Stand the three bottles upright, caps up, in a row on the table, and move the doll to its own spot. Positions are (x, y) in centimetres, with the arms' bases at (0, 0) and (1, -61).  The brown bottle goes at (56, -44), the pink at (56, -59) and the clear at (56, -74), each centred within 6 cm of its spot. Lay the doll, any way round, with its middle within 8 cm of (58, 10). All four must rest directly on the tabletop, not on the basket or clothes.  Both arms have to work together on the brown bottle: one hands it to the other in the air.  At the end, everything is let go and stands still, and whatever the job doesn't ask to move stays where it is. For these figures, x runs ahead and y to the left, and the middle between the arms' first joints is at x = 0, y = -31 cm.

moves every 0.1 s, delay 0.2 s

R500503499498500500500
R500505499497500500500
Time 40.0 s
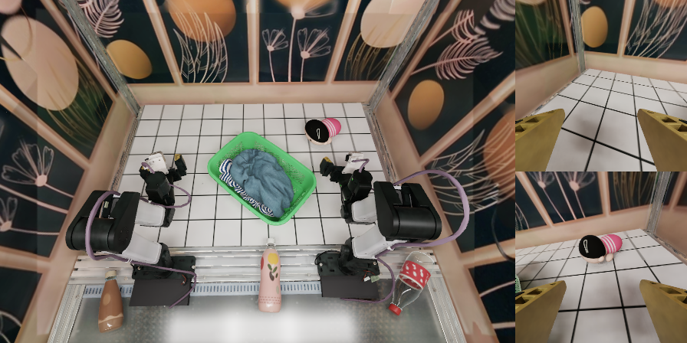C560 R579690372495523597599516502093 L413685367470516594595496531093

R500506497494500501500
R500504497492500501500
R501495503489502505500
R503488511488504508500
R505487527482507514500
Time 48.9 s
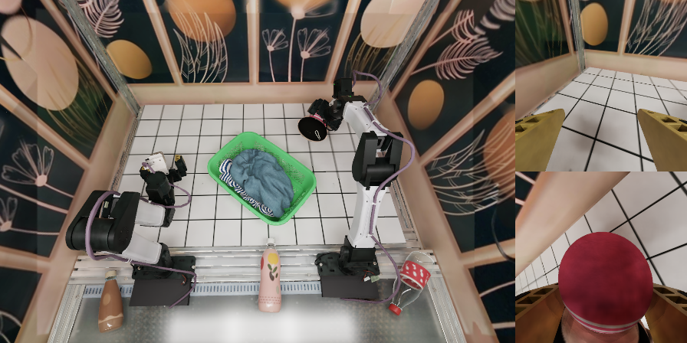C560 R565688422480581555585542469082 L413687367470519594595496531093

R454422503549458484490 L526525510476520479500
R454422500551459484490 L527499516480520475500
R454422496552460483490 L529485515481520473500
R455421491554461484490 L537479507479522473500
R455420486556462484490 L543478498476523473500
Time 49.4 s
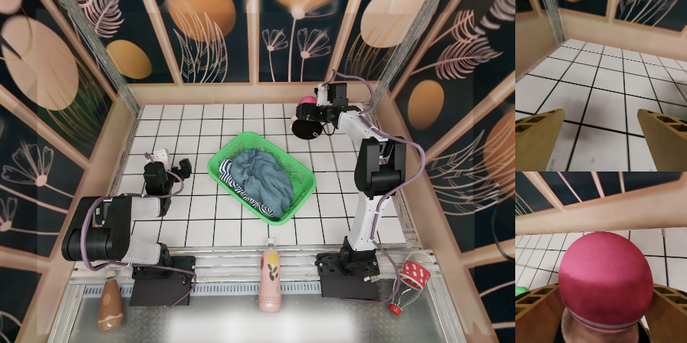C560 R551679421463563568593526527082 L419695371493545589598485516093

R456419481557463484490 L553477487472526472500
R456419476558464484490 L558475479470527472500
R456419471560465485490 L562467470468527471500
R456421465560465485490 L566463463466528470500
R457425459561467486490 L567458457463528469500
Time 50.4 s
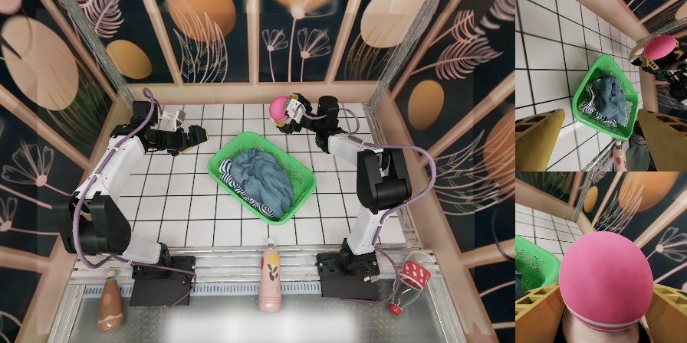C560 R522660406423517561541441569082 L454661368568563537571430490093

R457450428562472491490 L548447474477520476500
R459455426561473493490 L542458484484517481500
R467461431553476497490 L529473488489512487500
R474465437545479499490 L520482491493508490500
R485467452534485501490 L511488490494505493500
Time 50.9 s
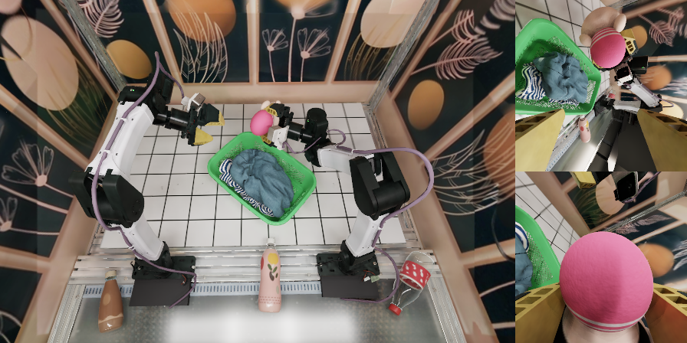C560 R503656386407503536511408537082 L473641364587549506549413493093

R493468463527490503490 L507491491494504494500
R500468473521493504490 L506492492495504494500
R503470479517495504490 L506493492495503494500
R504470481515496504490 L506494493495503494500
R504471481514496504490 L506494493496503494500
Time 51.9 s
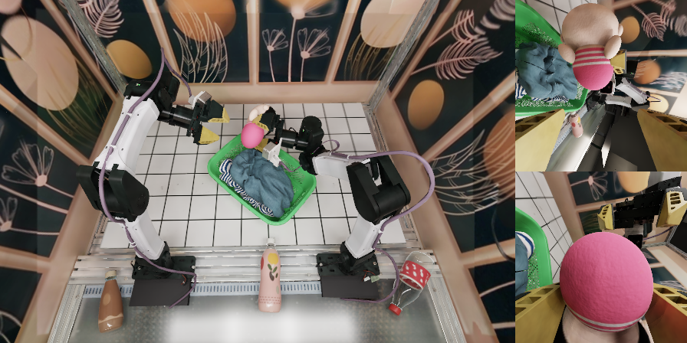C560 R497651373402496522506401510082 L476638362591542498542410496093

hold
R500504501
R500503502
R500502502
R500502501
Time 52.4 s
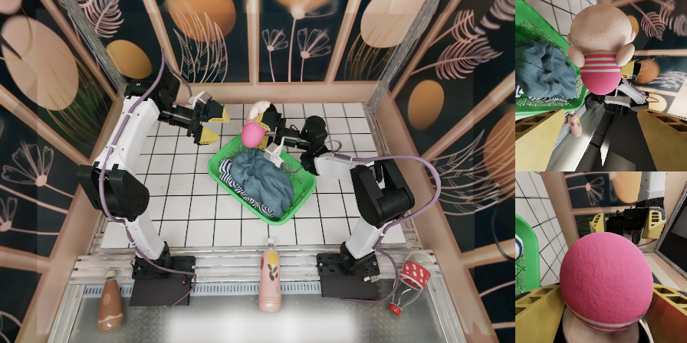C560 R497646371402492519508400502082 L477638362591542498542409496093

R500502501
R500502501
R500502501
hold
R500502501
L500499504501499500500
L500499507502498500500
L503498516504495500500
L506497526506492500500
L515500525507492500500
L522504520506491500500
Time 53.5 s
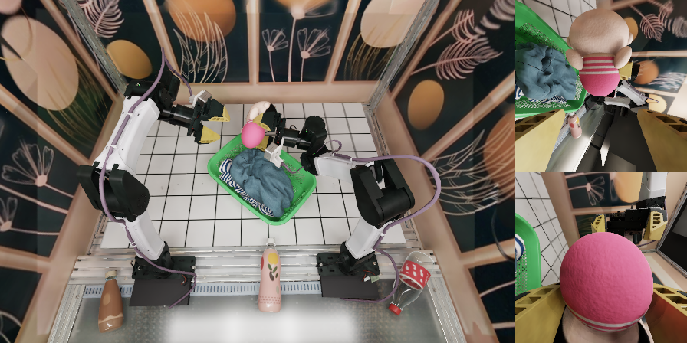C560 R497647371402493519508400503082 L477637364591541499541409495093

L529509509504493501500
L532507502504494500500
L532505499504496500500
L530507499503496500500
L525509499502497501500
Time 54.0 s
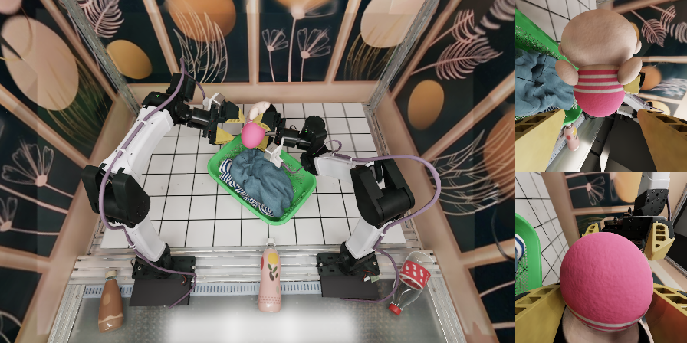C560 R497647371402493519508400503082 L488643365591541502541409497093

L521512496501498501500
L513507498502498501500
L507504500503498501500
L502498503504497501500
L499498504504497501500
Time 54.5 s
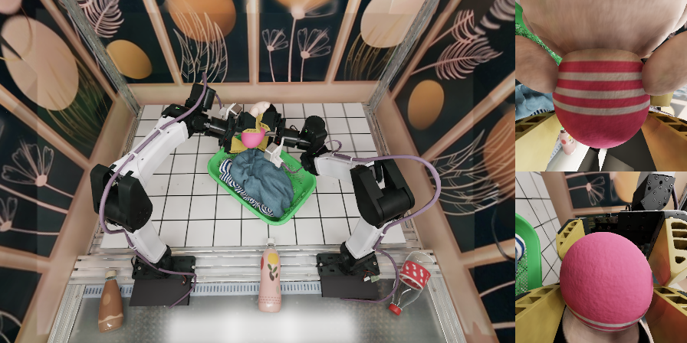C560 R497647371402493519508400503082 L499649361591542498542409499093

L499498504504497501500
L498498504504497500500
L498498504503497500500
L498498504503497500500
L498497503503497501500
L499496503503498500500
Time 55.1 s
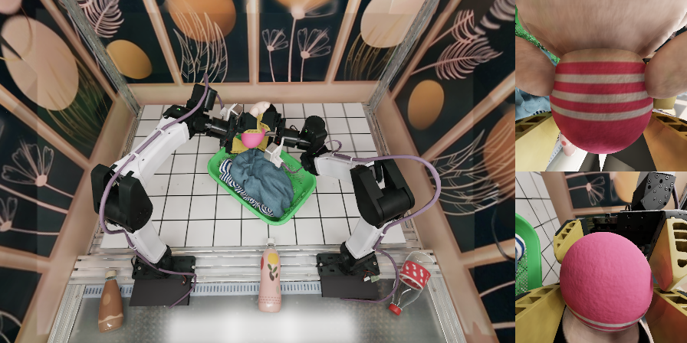C560 R497647371402493519508400503082 L499649362591542498542409498093

L499496502
hold
hold
hold
L500500500500500500460
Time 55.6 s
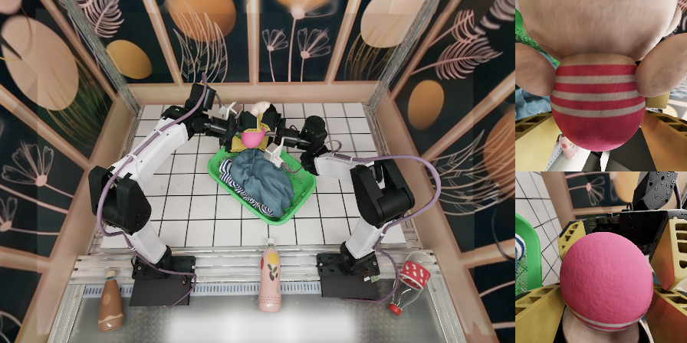C560 R497647371402493519508400503082 L499648362590543501543410497093

L500500500500500500460
L501498499500501499460
L501498499500501499460
L501498499500501499460
L501498499
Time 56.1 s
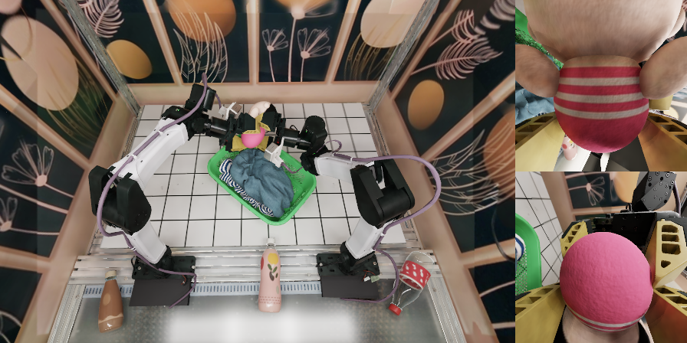C560 R497647371402493519508400503082 L499649363590543502543410497079

L501498499
L501498499
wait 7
R500500500500500500514 L500499500
R500500500500500500512 L500500500500500500490
R500500500500500500511
R500500499
R505499497501499500500
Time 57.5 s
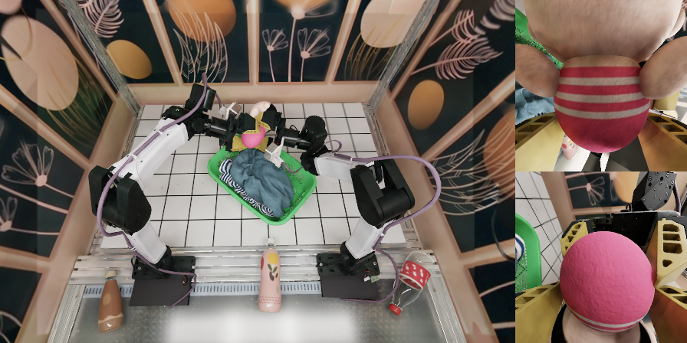C560 R497647371402493519508400503092 L499648362590543502543410497079

R509499494501497500500
R524501490500497500500 L498503498500501501490
R539503486498496500500 L498504495499502502490
R554508488487500501500 L490507494500502504490
R559512489477502501500 L483509494501501507490
R556514491464504503500 L468513508506497512490
R553516493454507505500 L454515523511492516490
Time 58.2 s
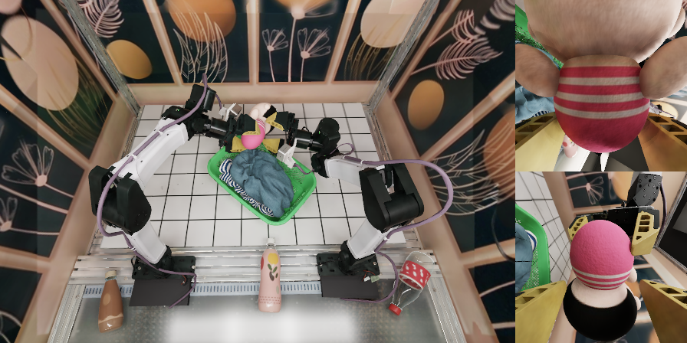C560 R510648370403494522508401508092 L499649361590544500544410497079

R550520493446509507500 L437522540515486522490
R549526493440511509500 L427532548516484527490
R549530491437512513500 L421541549514483531490
R549534490436514515500 L419547550512484533490
R548536487436515519500 L417553550510484535490
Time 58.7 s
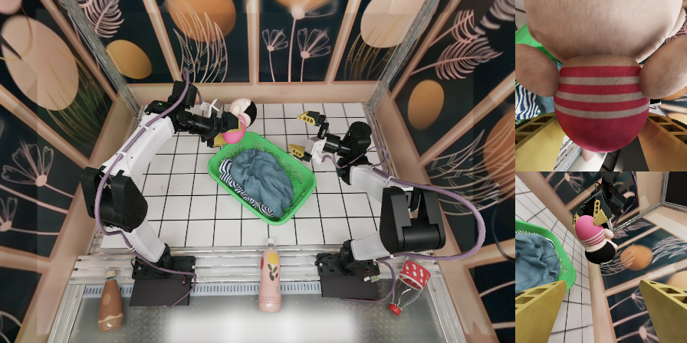C560 R532648370408499539521415549092 L481654371581557516558419492079

R547535484437516521500 L414557550508485536490
R545534481440517524500 L411557548507485536490
R544532479443518525500 L408552548508485537490
R538529479452516524500 L406546549509486537490
R532526480461515521500 L404542549509486538490
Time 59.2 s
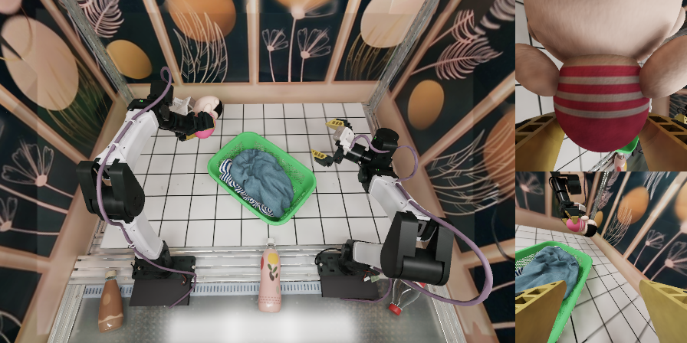C560 R553653368420511558552466578092 L451668387552577537583444498079

R519522483472509516500 L402540549509486538490
R510519486480505512500 L401538547509486538490
R503516489487501509500 L407537545508486534490
R500514491490500507500 L412536543508486531490
R498512492493499505500 L429540534506489524490
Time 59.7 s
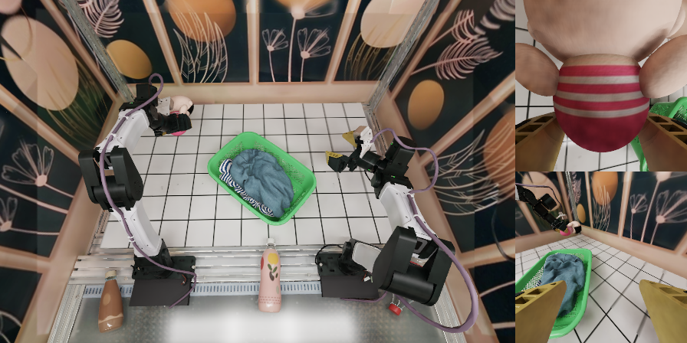C560 R565657364429518567569502572092 L421683401516585550597477509079

R498511492494498504500 L443545526504491518490
R498511492494498504500 L461550512500493513490
R498510492495498504500 L473558500496494509490
R498509493496498503500 L481558491493495507490
R498505495497498502500 L483553488491496507490
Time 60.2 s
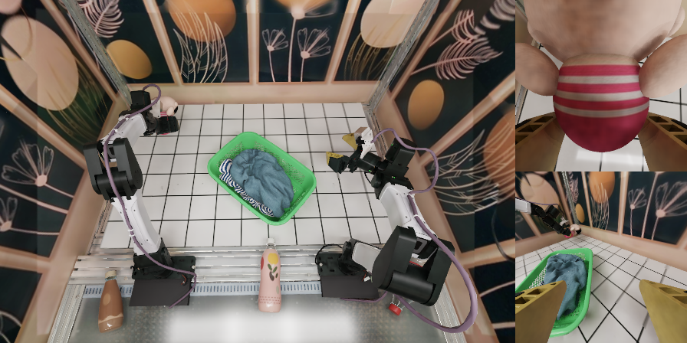C560 R565658364429519567569507572092 L403695411497583556598493516079

R498501497 L483540491493496507490
L483530493495496507490
L483524494496496507490
R500498500 L483523494496496507490
R501498501 L483523493495496507490
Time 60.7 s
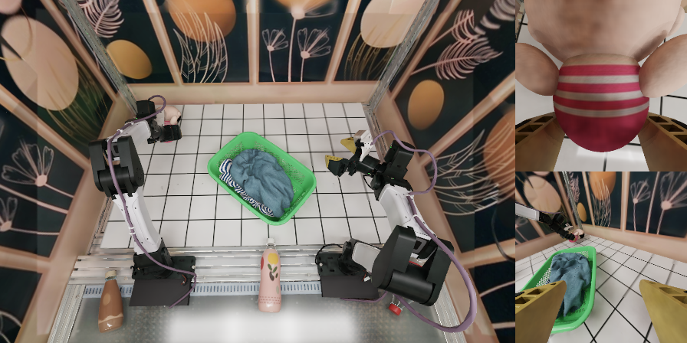C560 R564660362427520565568512572092 L403705409498585552598493516079

R501498501 L483523493495496507490
L483523492495496506490
L485521492495496506490
R500498501 L488515494496496504490
R500498501 L492506498498498503490
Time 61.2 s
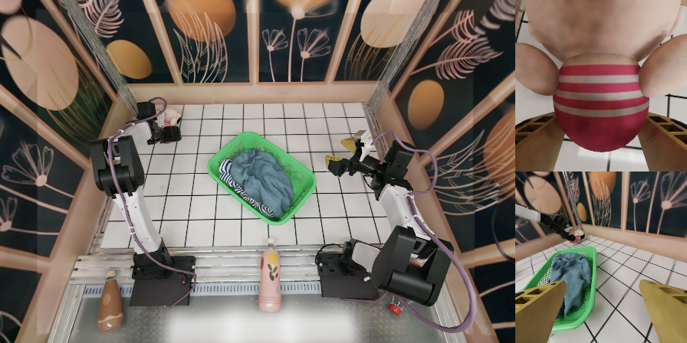C560 R564660362427520565568512572092 L402708408495586551598496517079

R500498501 L496501499
R500498501 L498500499
R500498501
R500498501
hold
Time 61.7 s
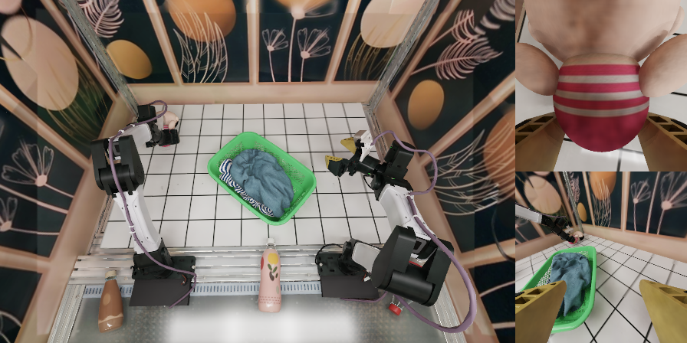C560 R564660362427520565568512573092 L399710407491587549598500519079

hold
R501500500499501501500 L500500500500500500515
R501502499496501502500 L500500500500500500515
R507506495488505508500 L500500500500500500514
R514510492480509513500
R525512486471517520500 L500501497499500500500
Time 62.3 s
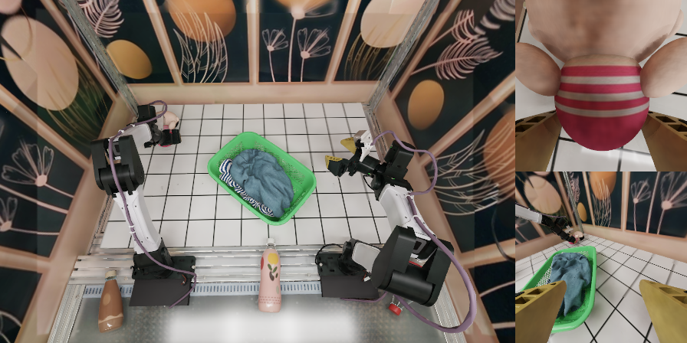C560 R564661362427521565568513572092 L399710407491587549598500519092

R532515482465521526500 L501502494497500500500
R536516477462526531500 L503497485495499499500
R536519475460528534500 L505492477493499498500
R534519472461530536500 L507479464491495494500
R532520471462531537500 L509464454491490491500
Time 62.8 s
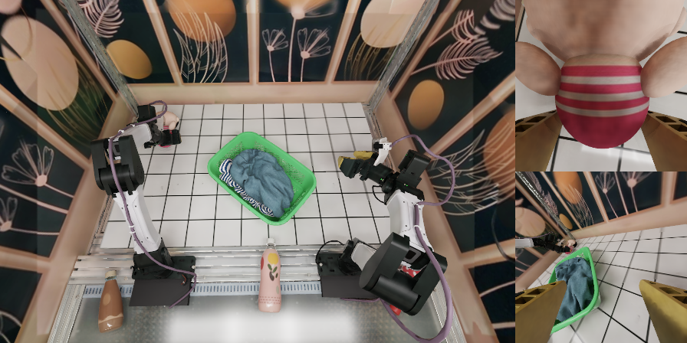C560 R577663356439527575576548544092 L399711406491588547598500519092

R532519470464533537500 L506453439491481486500
R532519470466534537500 L502448431491473482500
R531519468467536537500 L497457418489465478500
R529520467468537537500 L495470409486461475500
R527520464470538537500 L497480402483458474500
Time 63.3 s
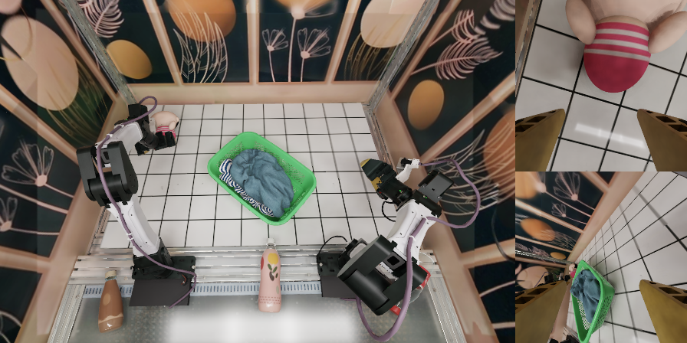C560 R591668345460537584554583490092 L398700390493593537593493536092

R526520462471539537500 L499483401483457474500
R524520460473540536500 L502482402484456475500
R522519459474541536500 L503481403485455476500
R519519456475542536500 L504482404486454478500
R517519454476543536500 L506484405486454479500
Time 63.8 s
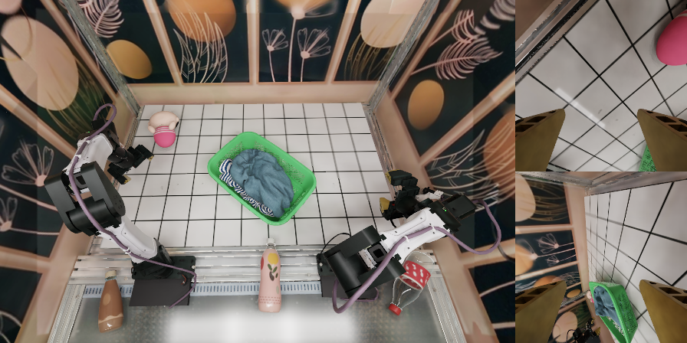C560 R604672332485552584502585448092 L389693357501598520558483580092

R514519452478544535500 L509486405487453481500
R512519450479544535500 L511487407487453482500
R509518448480545535500 L514489410488453484500
R507517447481546535500 L516490414488453485500
R504518445482547535500 L519491417489452487500
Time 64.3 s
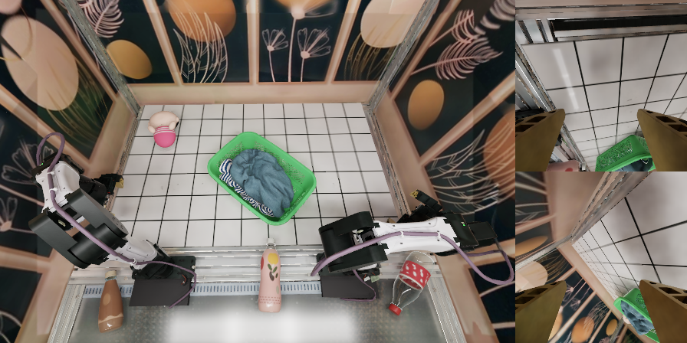C560 R615675315508568572444563446092 L382688322508599511498489599092

R501518444483549534500 L521492420489452489500
R499517442484550533500 L522493423490452491500
R497515441485550532500 L523494427490452493500
R495515439486551532500 L522496430491452495500
R493514438486552530500 L522497433491452496500
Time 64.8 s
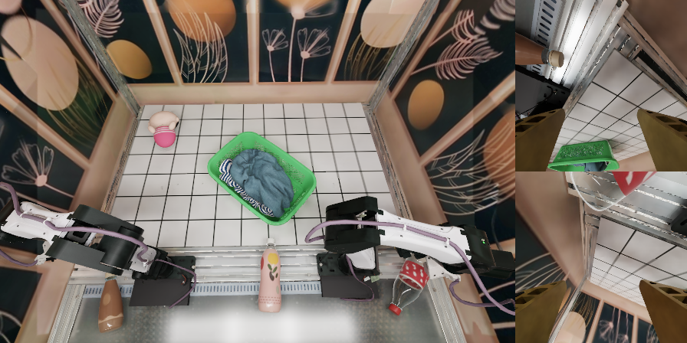C560 R620678295522584550407533485092 L380685291509599510436498577092

R489513439487552529500 L523497435492452497500
R486511439488552527500 L523497436493452499500
R484510446490545524500 L526497438493453500500
R483510454492539521500 L527496440493454501500
R484508469495527517500 L527496450494461501500
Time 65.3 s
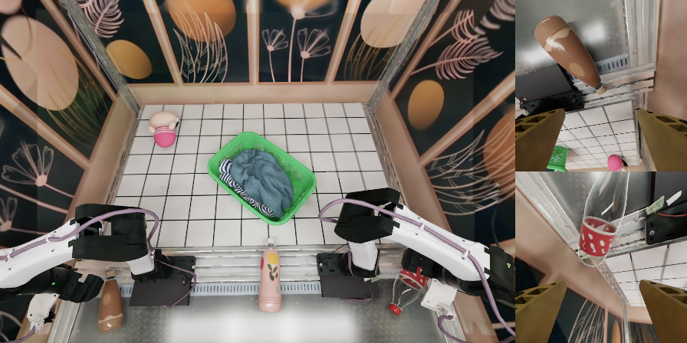C560 R623680273522594524410510543092 L382684262503600506402502520092

R486507480497518514500 L527495459495466501500
R487506489498511511500 L520495476497478500500
R488506494499507510500 L514494488498486500500
R488506496499505509500 L507494497499493500500
R488506496499504509500 L505495501499496500500
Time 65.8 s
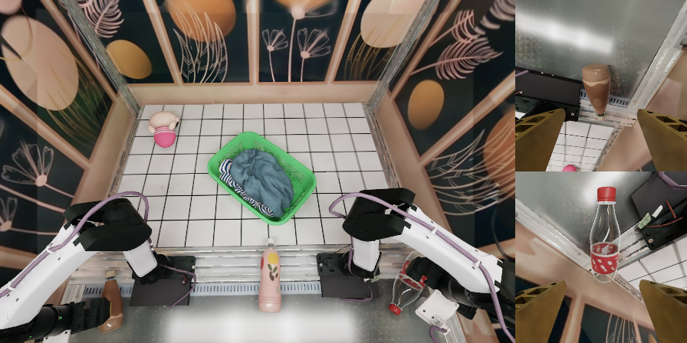C560 R622681264518597515424504564092 L391685243500600501404500473092

R488506496499504509500 L504495502499497499500
R490505498500503508500 L504496503
R492503499500502505500 L504495503
R495501500500501503500 L504496503
R497500501 L504496503
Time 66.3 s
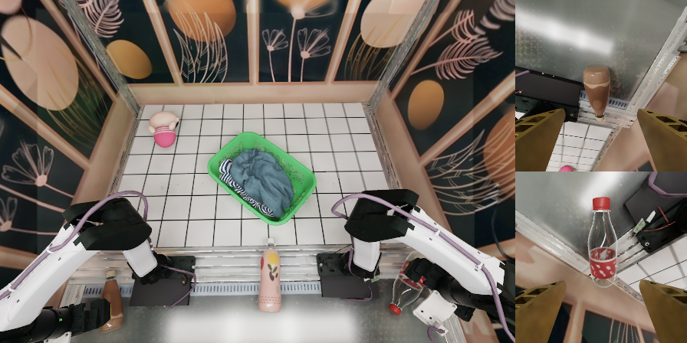C560 R620682263513598514426500567092 L392684242500600500405500470092

L504496504
L504496504
L504497504
L503498503
L502500502
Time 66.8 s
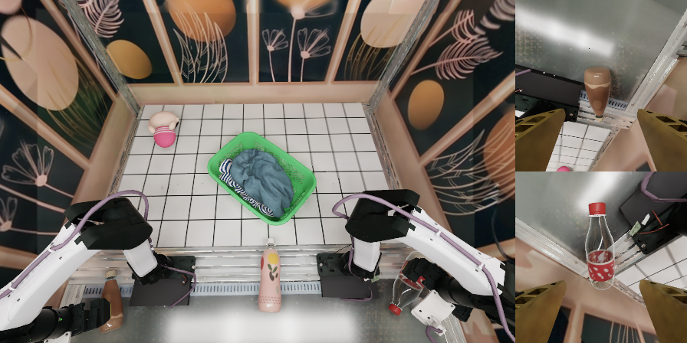C560 R618682263510599513427499568092 L392684242500600499405500468092

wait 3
R504501499500500498500 L498500497499500501500
R507502498499500497500 L496500494497499502500
R513514496499499494500 L490504485493498504500
R519525495500498491500 L483507477488496507500
R518541498501498492500 L484521480488497507500
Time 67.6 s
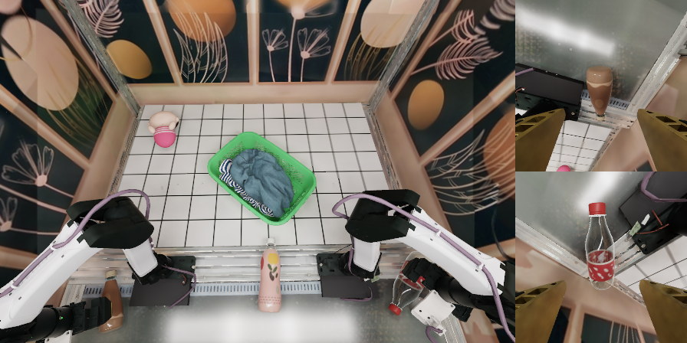C560 R619682262511599513427499568092 L393683242501600499405500468092

R515551502502498494500 L488536487489498505500
R516550504502498495500 L494546497494500502500
R517545504502499494500 L496548499495502502500
R517539506502499494500 L495543496496501502500
R513536508502499495500 L496541495497501502500
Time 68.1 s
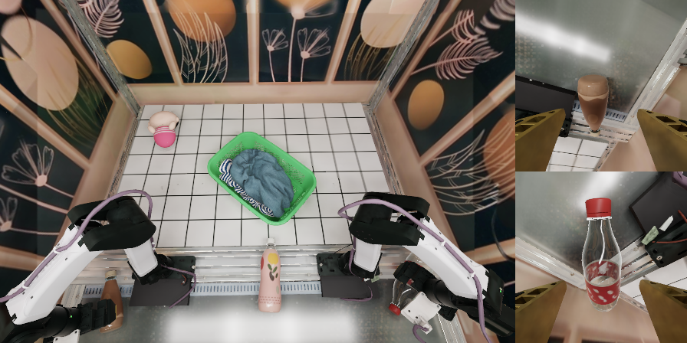C560 R620697263511598514426499567092 L391693240499600492406496466092

R509528509502499497500 L499537498499500500500
R506521509503499497500 L505537503502500497500
R506513506502499497500 L507530505503500497500
R504510506503499497500 L506522505502500497500
R503509506503499498500 L503515502
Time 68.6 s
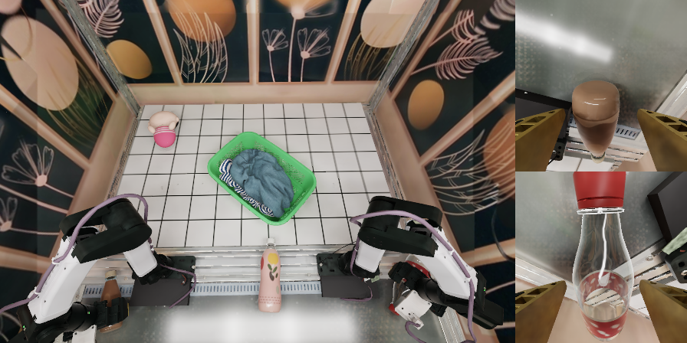C560 R621706264512598514425499567092 L393706241501600493406498466092

R502508507503499498500 L502512501
R502508507503499499500 L502511501
R501508507503499499500 L502511502
R501507506503500499500 L503511502
R502504504 L502509502
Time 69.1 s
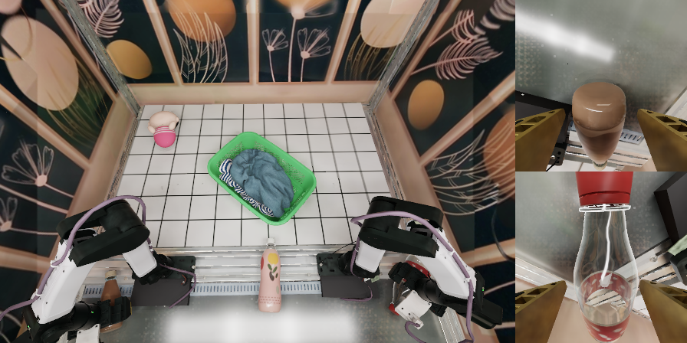C560 R622707264513598515425500566092 L394708242502600493406499466092

R502501502 L500505500
L499502499
hold
hold
hold
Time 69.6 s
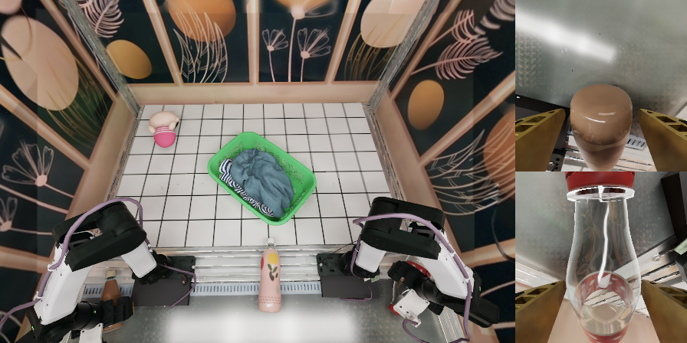C560 R623709266514598517425499566092 L394710242502600493406500466092

hold
R499500500500500500460 L501500501501500500460
R500500500500500500460 L500500500500500500460
R500500500500500500460 L500500500500500500460
R500500500500500500460 L500500501500500500460
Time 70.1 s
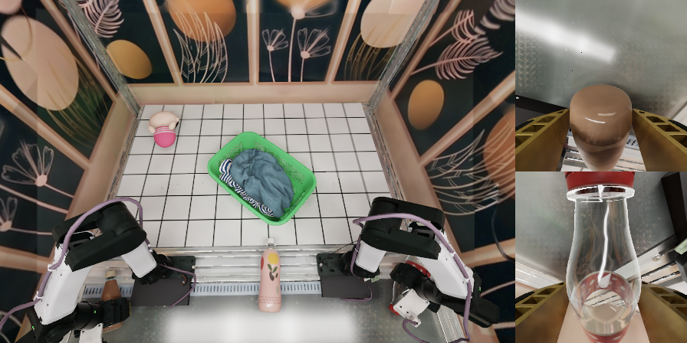C560 R623709266514598517425499567071 L394710242502600493406500466068

R500500501500500500460 L501500501501500500460
R499500501500500500460 L501500501501500500460
R496497502501500502490 L506500506503500498490
R493495504502500503490 L510499510505500496490
R491484505503500504490 L515492516508500493490
R489472506503500505490 L521484522510500490490
R495458507502496502490 L519469525512499491490
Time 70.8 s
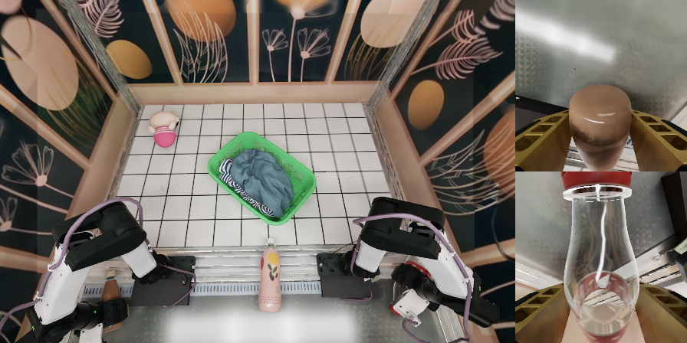C560 R622709266513598517425499567067 L394710242502600493406500466062

R503448507500493498490 L509454520510498495490
R507453519500483495490 L490444520508501503490
R507462530501474494490 L479442527508503507490
R503477545502464493490 L477450550514510505490
R502485553503458492490 L478456568520515503490
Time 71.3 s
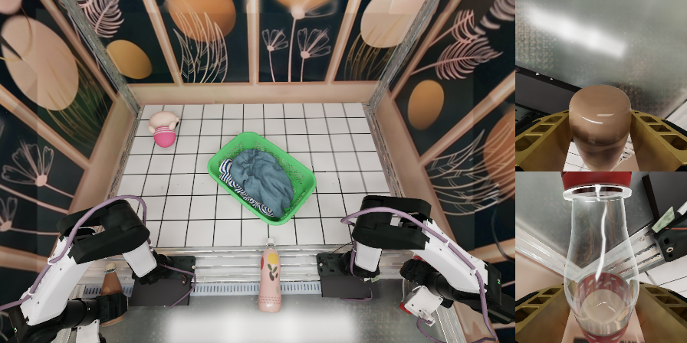C560 R624696269514597518420500560067 L397700247510599502406510467062

R500489559503455490490 L485462584524520499490
R497492561504454489490 L493464591525523497490
R496494562505454486490 L505465595526524493490
R498495563506454484490 L515465595526525490490
R501493565507455480490 L527466593525525487490
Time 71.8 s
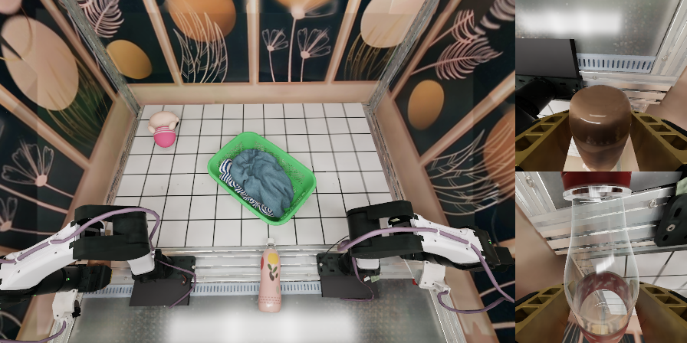C560 R624693292508596528400506507067 L387689271511598515401511501062

R504491568509455477490 L535465592525526486490
R506489572511456474490 L546464588524526484490
R507486576513457472490 L553463584524526483490
R508483581515458469490 L561462579523527481490
R508482584517460467490 L567461575522527480490
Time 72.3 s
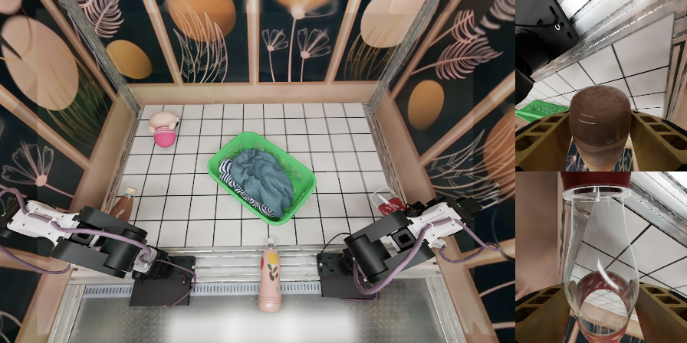C560 R619692318504592540417525450067 L395682305532591526414516549062

R508479586519462464490 L572459570522527479490
R509475587521464461490 L575457567522526479490
R510471587522467457490 L576456564524525480490
R512467587523469454490 L577455563525525480490
R514464584523473451490 L580453561527525479490
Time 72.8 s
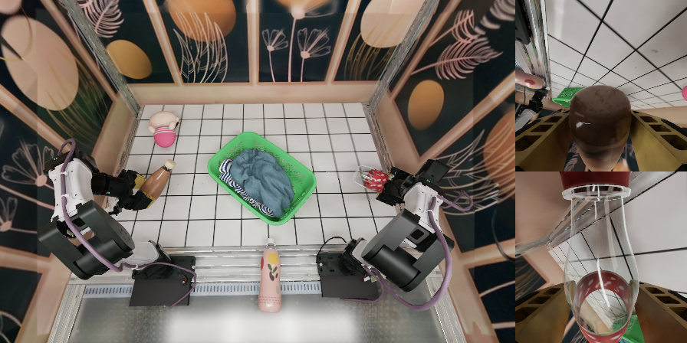C560 R615690348505581559466557425067 L420674330557580520450515585062

R516460581524476448490 L581451560527525478490
R517454578525479445490 L584449557529525477490
R518449577525481444490 L585447555530525477490
R518446574525483442490 L587446551530524475490
R518442574525485441490 L588444547530524474490
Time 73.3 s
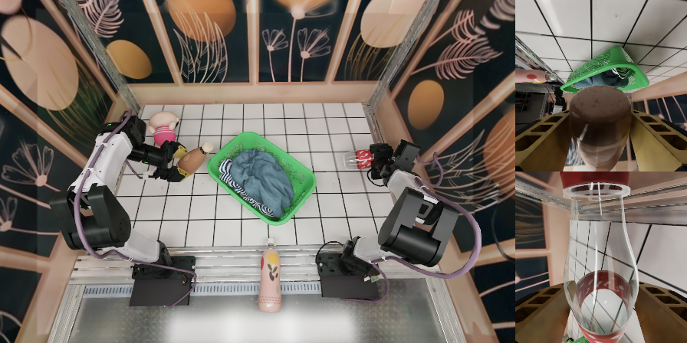C560 R611689375510564576526572436067 L450667350573567510489497599062

R516438573525486440490 L586447538527523475490
R513436572524486439490 L584448530525523476490
R509438570522488440490 L571453519520520478490
R505442567521489441490 L559457512516518480490
R501451561521492448490 L539462505511513482490
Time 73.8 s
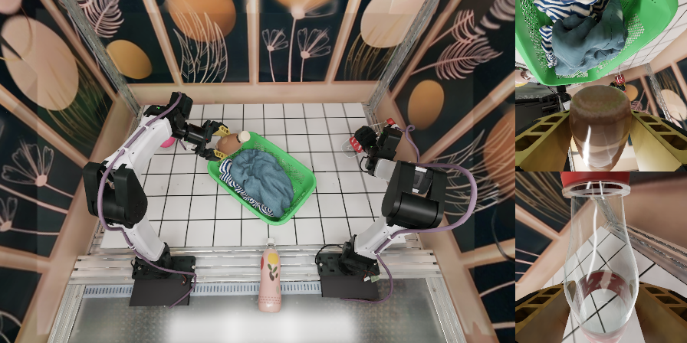C560 R610686398517544588577550460067 L481660364584554501517472595062

R500460554520494454490 L526464503509509484490
R502474541519497465490 L516465501507507485490
R504484531517500474490 L512465501507506486490
R507491520515502483490 L512465501506506486490
R509494515514503488490 L512465501506506486490
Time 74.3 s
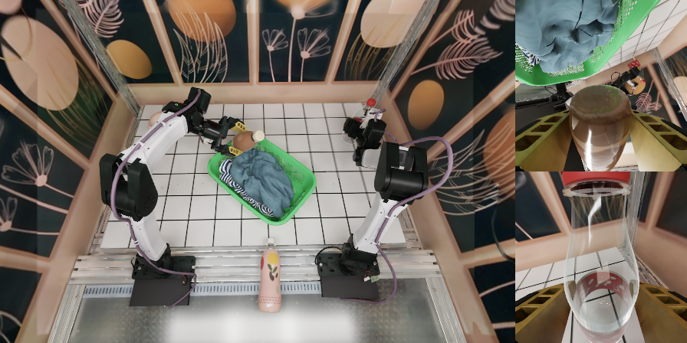C560 R606687416516527595597511480067 L491659366586551497524466591062

R510491511512503491490 L512466501506506486490
R510496509509504493490 L511466500506506487490
R509497507506504494490 L510469499505506488490
R509498506504504495490 L508476497503505490490
R509499505503504496490 L506486495501504492490
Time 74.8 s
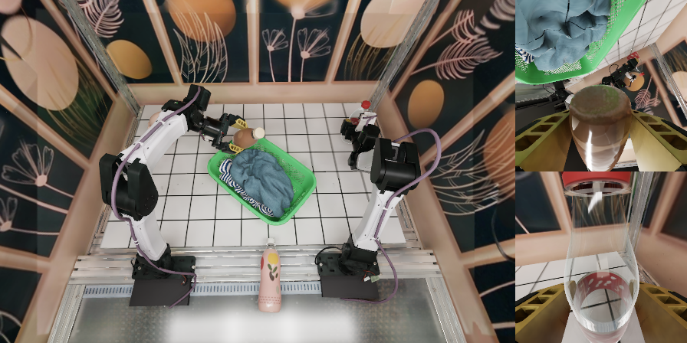C560 R606690419516519597598503483067 L492655368588547497523462589062

R509498505503504496490 L503493495500503495490
R509498505503504496490 L502497496499502497490
R509498505503504496490 L500500497
R509498505502504496490 L499501498
R508498504502504497490 L499502499
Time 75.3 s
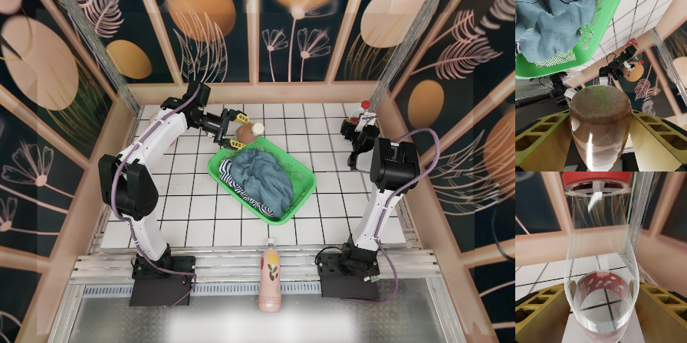C560 R606690419517517597598503483067 L494650367591540495524457587062

R507499502501503498490 L499503499
R505499500501502498490 L499503499
R503499500 L499503499
R502499500 L499503499
L499503499
